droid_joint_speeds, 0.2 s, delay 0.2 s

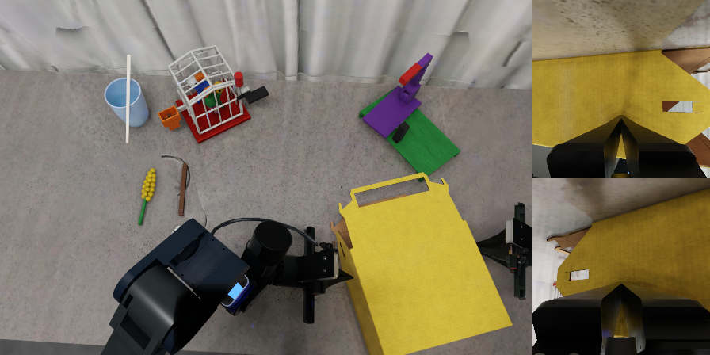R joints -41 146 94 -72 -47 -135, 329 -380 84, 18 81 -56, -98 22 1, 0. L joints -38 141 56 55 47 27, 270 -135 81, -3 -94 -35, 100 -3 0, 0. Camera 138 -3 873, 39 2 -92, 2 -100 -2

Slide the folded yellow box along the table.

[-0.02, 0.01, 0.02, 0.11, -0.03, 0.06, 0.99, 0.04, 0.01, 0.03, -0.12, 0.06, 0.04, 1.00]
